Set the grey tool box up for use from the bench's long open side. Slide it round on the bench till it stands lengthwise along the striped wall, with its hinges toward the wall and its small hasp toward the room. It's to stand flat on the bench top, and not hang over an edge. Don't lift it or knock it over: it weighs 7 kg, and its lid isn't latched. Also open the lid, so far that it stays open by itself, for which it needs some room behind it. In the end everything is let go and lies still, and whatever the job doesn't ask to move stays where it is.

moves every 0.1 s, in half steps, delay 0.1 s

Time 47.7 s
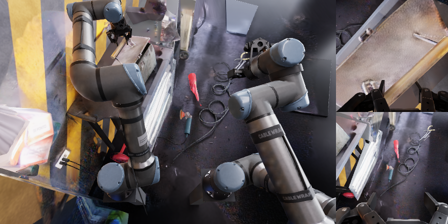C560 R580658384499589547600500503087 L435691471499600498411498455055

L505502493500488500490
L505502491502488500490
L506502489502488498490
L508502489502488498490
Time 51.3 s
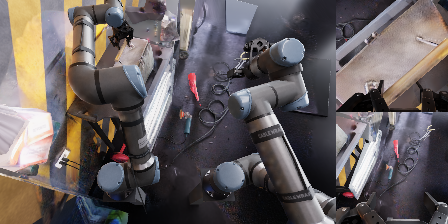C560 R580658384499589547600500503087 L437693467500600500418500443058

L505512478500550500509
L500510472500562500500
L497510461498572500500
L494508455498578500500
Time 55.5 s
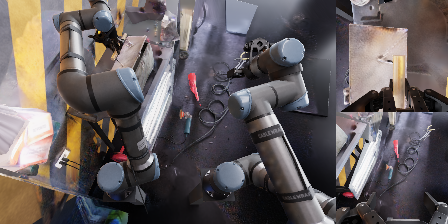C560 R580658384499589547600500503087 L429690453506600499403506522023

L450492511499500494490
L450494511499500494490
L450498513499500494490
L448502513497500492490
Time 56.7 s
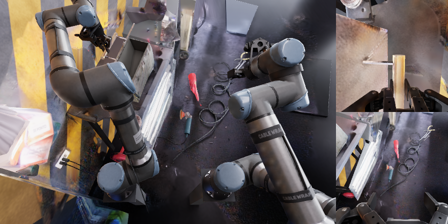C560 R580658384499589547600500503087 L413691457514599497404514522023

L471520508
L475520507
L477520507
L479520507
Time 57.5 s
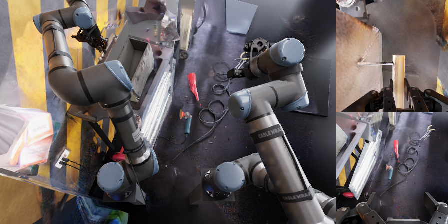C560 R580658384499589547600500503087 L408694458514599497404514522023

L487514504
L487514504
L489514505
L489514505
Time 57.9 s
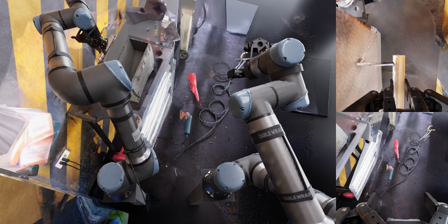C560 R580658384499589547600500503087 L407696459514599497404514522023

L490514503
L492512503
L492512503
L492512503
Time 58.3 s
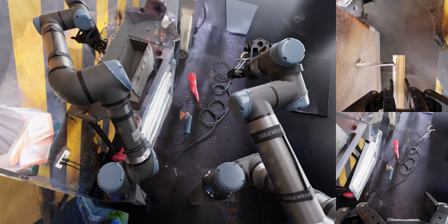C560 R580658384499589547600500503087 L407696459514599497404514522023

L492512503
L492512503
L494512503
L494512503
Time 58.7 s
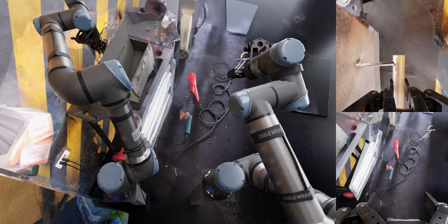C560 R580658384499589547600500503087 L406697459514599497404514522023

L494512503
L494512503
L494512503
L494510501
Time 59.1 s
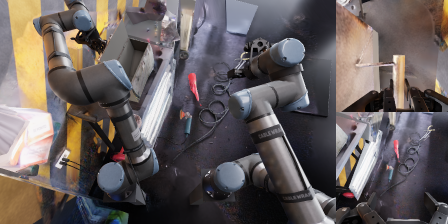C560 R580658384499589547600500503087 L405698459514599497404514522023

L496508501
L496506501
L498506502
L498506502
L498504500
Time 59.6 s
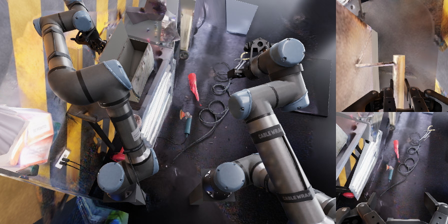C560 R580658384499589547600500503087 L405699459514599497404514522023

hold
hold
hold
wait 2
L500500500500500500523
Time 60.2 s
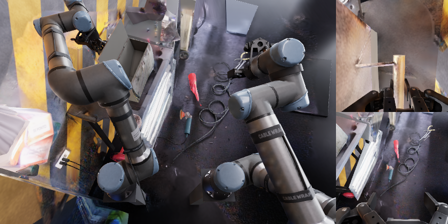C560 R580658384499589547600500503087 L405699459514599497404514522023

L500500500500500500523
L500500500500500500523
L500500500500500500523
L502500500500500500517
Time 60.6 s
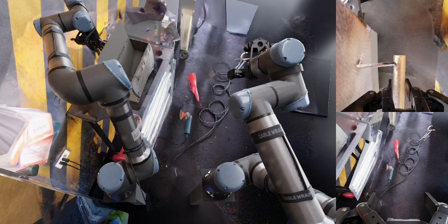C560 R580658384499589547600500503087 L405699459514599496403514522036

hold
hold
hold
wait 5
L498498500
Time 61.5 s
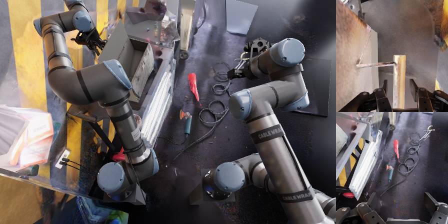C560 R580658384499589547600500503087 L405699459514599496404514522045

L496496501
L496492499
L494488499
L492478499
L492470499
L492452497
L494438497
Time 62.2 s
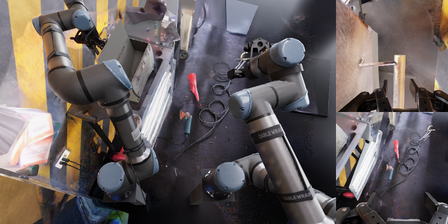C560 R580658384499589547600500503087 L405697459514599496404514522045

L494418497502500502500
L495400495
L497384494503500506500
L497372490503500508500
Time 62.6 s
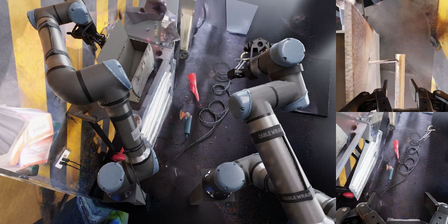C560 R580658384499589547600500503087 L404688459513599497403514522045

L504368486504500513500
L511366481504500517500
L521376477504500517500
L530386474504500517500
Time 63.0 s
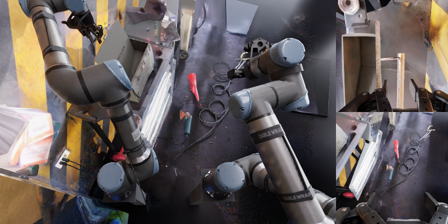C560 R580658384499589547600500503087 L405673458509600498403509522045

L540406473504500517500
L546422472504500515500
L546442474503500510500
L544456476503500506500
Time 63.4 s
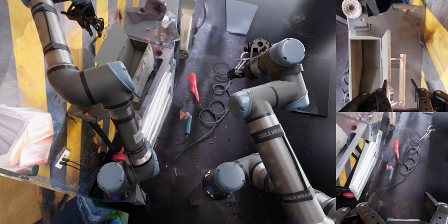C560 R580658384499589547600500503087 L409662455502600499403502523045

L535472481
L526482485
L517488490
L509492495
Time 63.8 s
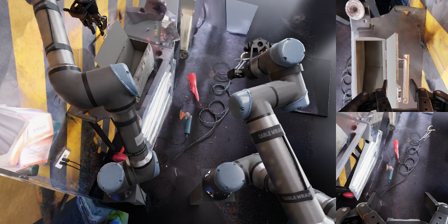C560 R580658384499589547600500503087 L414658452500600500403500523045

L505496497
hold
hold
hold
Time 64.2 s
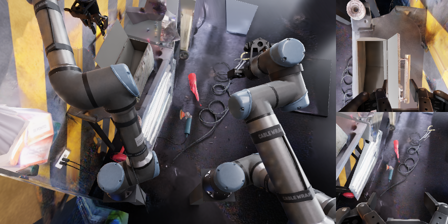C560 R580658384499589547600500503087 L415657452500600500403500523045

hold
hold
hold
hold
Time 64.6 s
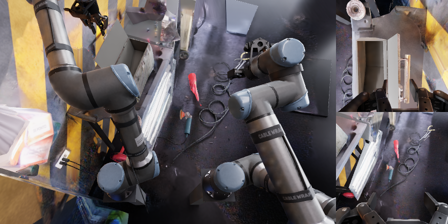C560 R580658384499589547600500503087 L415657452500600500403500523045

hold
hold
hold
hold
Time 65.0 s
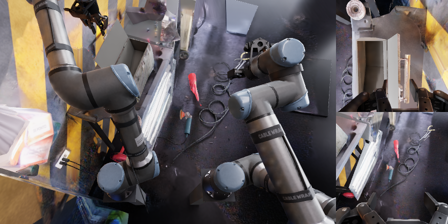C560 R580658384499589547600500503087 L415657452500600500403500523045

hold
hold
hold
hold
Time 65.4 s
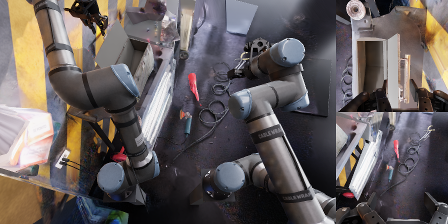C560 R580658384499589547600500503087 L415657452500600500403500523045

done
